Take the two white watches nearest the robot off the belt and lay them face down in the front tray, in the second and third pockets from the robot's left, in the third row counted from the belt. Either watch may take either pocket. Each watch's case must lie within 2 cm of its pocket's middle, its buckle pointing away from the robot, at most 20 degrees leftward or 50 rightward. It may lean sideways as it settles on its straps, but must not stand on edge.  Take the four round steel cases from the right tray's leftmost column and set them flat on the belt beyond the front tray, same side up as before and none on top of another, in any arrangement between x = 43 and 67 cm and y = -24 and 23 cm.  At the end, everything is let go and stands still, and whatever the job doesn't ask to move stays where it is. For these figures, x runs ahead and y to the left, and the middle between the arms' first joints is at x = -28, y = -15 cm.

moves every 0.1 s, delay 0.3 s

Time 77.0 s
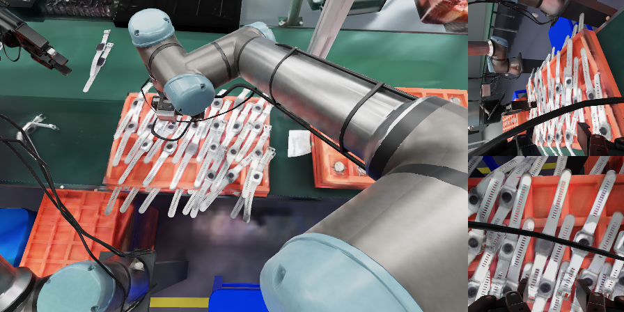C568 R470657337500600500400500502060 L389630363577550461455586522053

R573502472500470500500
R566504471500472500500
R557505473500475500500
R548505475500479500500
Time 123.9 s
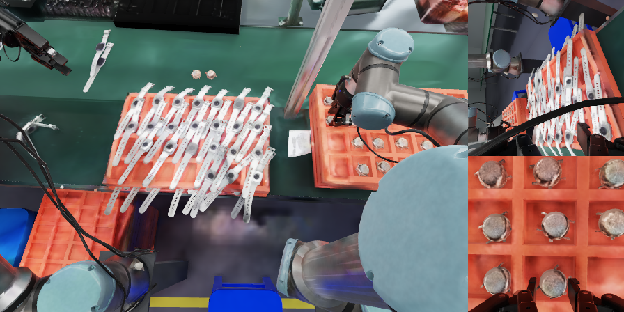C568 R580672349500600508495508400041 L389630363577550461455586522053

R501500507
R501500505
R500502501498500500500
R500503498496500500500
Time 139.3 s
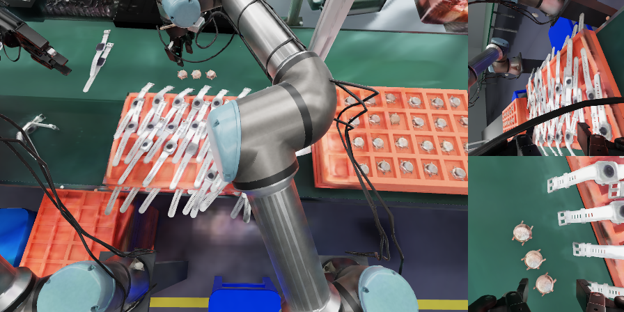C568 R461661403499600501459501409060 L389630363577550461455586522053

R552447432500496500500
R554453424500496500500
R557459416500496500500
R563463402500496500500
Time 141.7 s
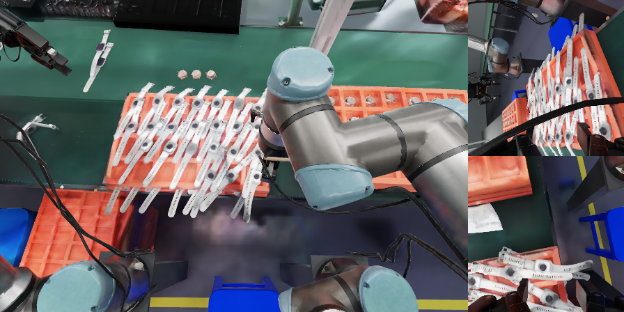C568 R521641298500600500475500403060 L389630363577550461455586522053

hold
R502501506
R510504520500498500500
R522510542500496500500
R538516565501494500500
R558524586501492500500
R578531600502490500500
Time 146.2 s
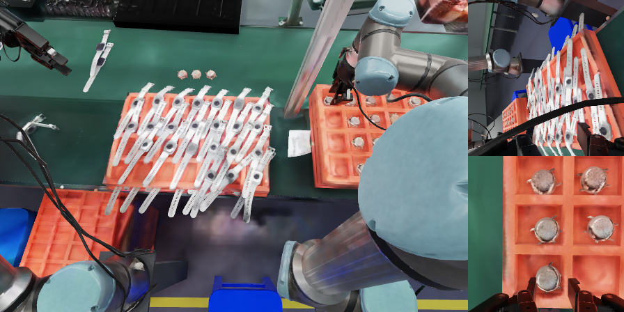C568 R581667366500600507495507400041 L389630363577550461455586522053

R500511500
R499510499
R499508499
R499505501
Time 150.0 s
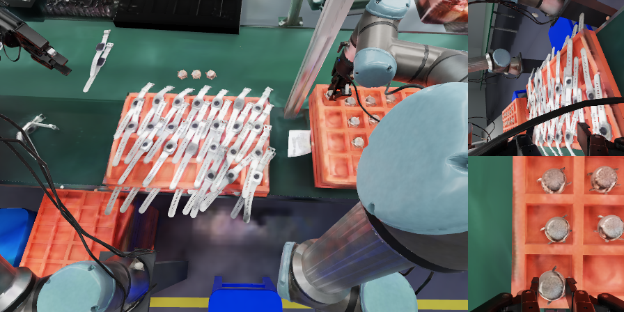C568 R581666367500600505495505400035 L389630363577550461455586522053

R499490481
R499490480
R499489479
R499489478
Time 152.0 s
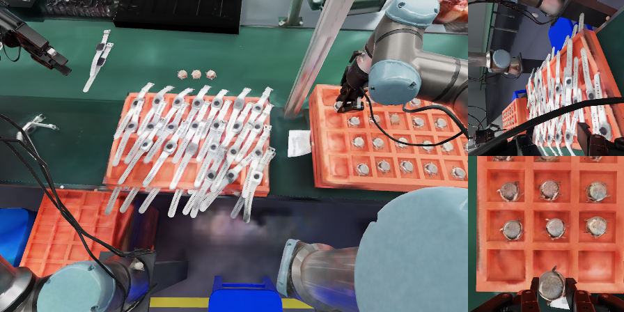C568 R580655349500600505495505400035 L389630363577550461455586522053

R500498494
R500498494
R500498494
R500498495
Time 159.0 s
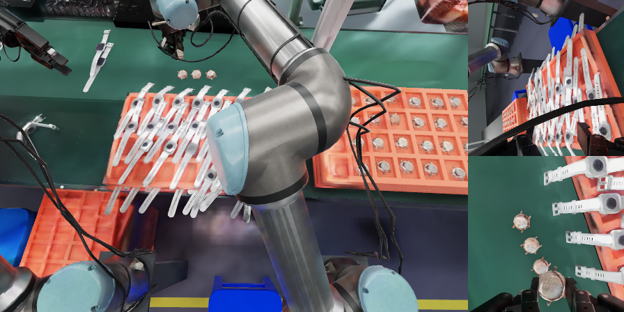C568 R450661406494599510458506409035 L389630363577550461455586522053

R471546511
R482531507
R489519504
R495511502
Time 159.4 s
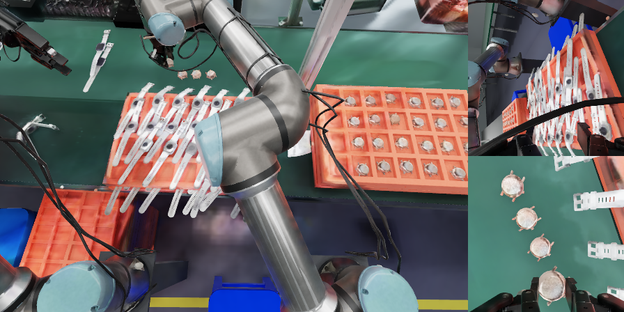C568 R440675412493599511456507410035 L389630363577550461455586522053

R497506501
R499504501
R500503500
R500503500
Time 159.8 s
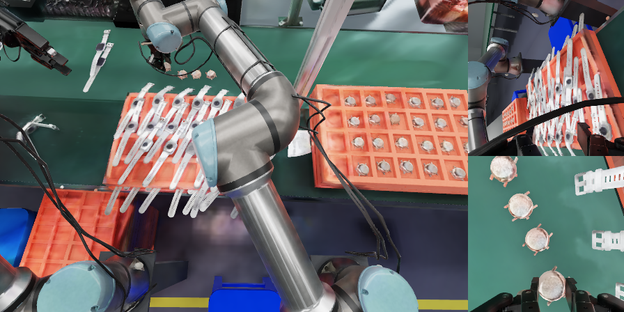C568 R436680413492599511455507411035 L389630363577550461455586522053

R500502500
hold
hold
hold
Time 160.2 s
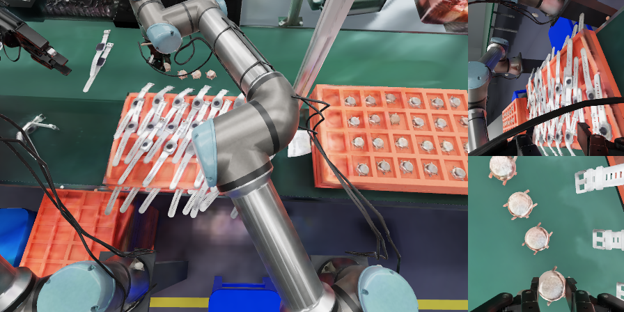C568 R436681413492599512455507411035 L389630363577550461455586522053

hold
hold
hold
R500505500
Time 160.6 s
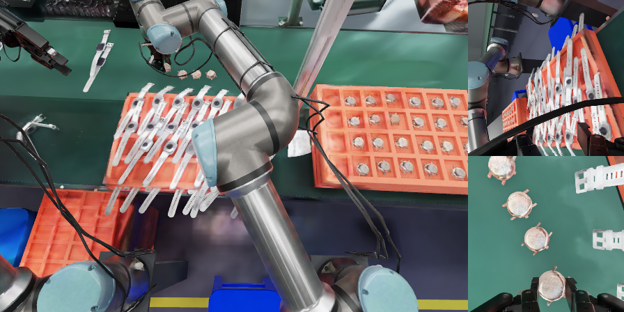C568 R436681413492599511455506411035 L389630363577550461455586522053

R500511500
R500517500
R500521501
R500521501
R500520501
R500516500
R500513500
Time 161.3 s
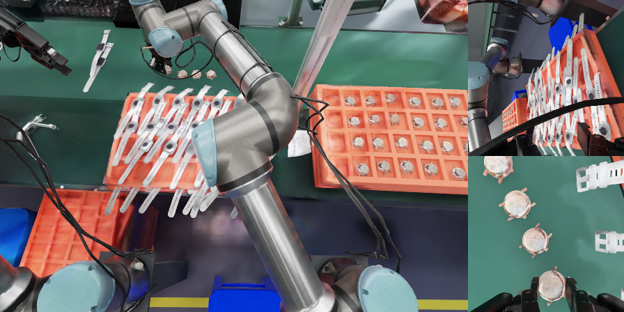C568 R436685413492599511455507411035 L389630363577550461455586522053

R500509500
R500507500
R500504500500500500514
R500503500500500500512
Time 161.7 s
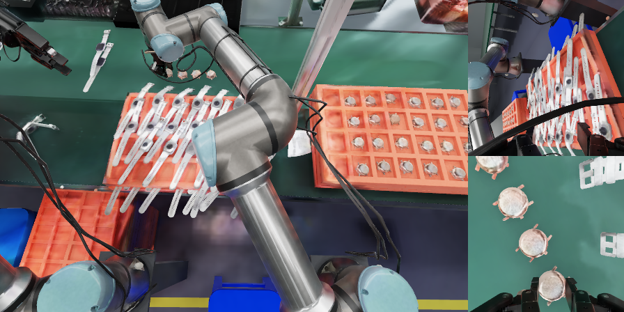C568 R436689413492599511455507411035 L389630363577550461455586522053

R500502500500500500512
R501502500500500500512
R501502500500500500512
hold
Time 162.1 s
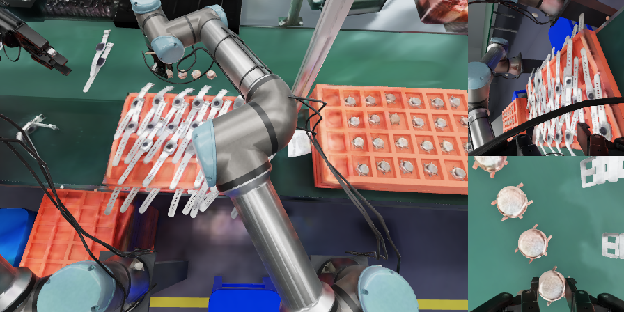C568 R436689413492599512455507411035 L389630363577550461455586522053

hold
hold
R500492500
R500486500
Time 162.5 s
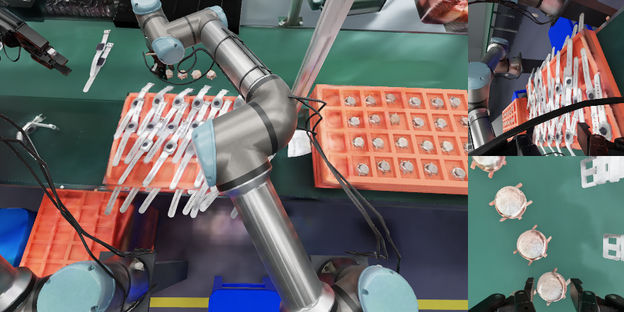C568 R436690413492599511455507411047 L389630363577550461455586522053

R499480500500500500513
R499476500500500500513
R499474500500500500513
R499473500500500500513
R500473500
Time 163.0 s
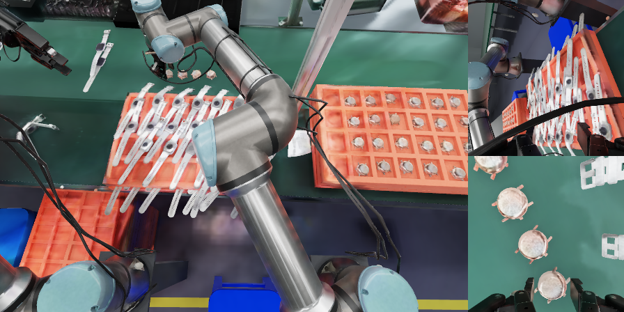C568 R436688413492599511455507411047 L389630363577550461455586522053

R500477500
R500477500
R500477500
R499475500
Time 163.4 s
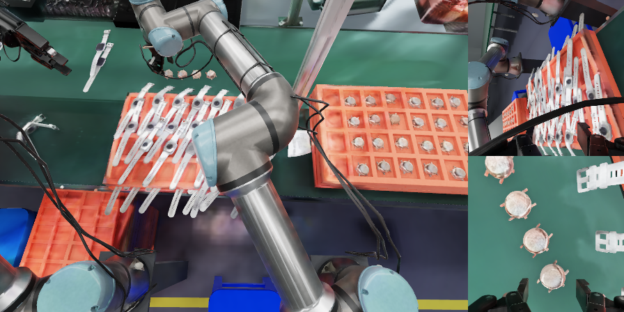C568 R436682413492599511455506411060 L389630363577550461455586522053

R499474500
R499473500
R500477500
R500483499
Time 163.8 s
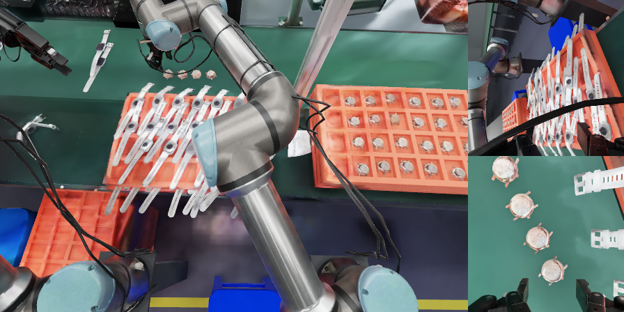C568 R436677413492599511455506411060 L389630363577550461455586522053

R500489499
R500493499
R499495500
R499497500
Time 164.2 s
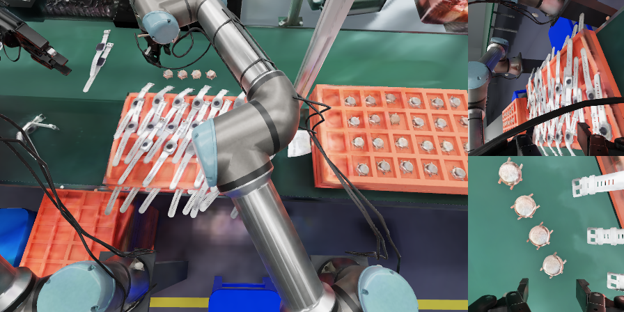C568 R436672413492599511455506411060 L389630363577550461455586522053

R499497500
hold
hold
hold
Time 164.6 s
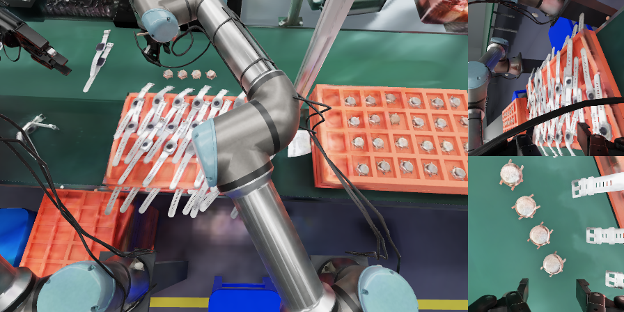C568 R436671413492599511455507411060 L389630363577550461455586522053

R500503499
R500503499
R500502500
hold
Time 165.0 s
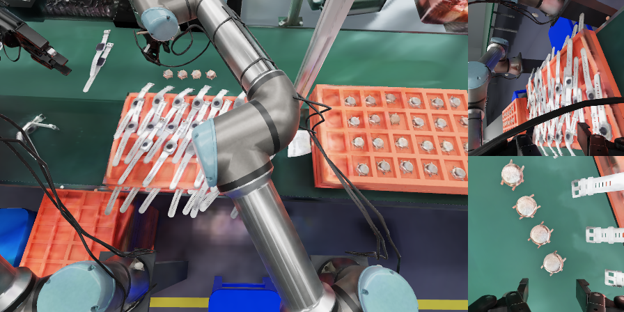C568 R436671413492599511455507411060 L389630363577550461455586522053

hold
hold
hold
hold
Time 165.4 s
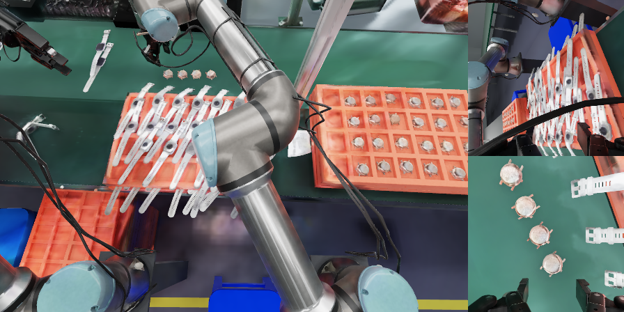C568 R436671413492599511455506411060 L389630363577550461455586522053

hold
hold
hold
hold
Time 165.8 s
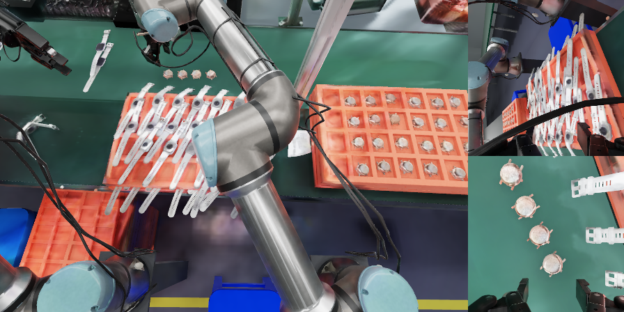C568 R436671413492599511455507411060 L389630363577550461455586522053

hold
hold
hold
hold
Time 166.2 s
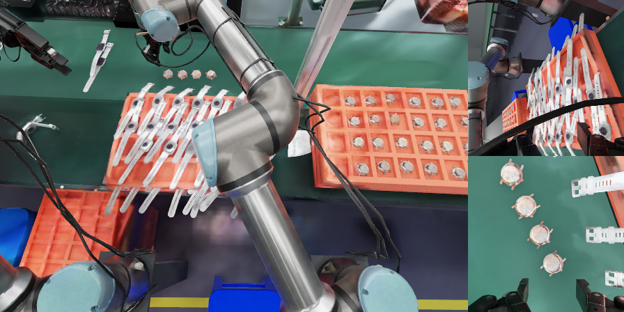C568 R436671413492599511455507411060 L389630363577550461455586522053

hold
hold
hold
hold
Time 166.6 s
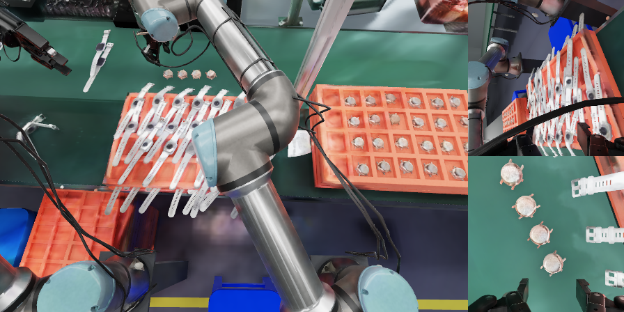C568 R436671413492599511455507411060 L389630363577550461455586522053

done
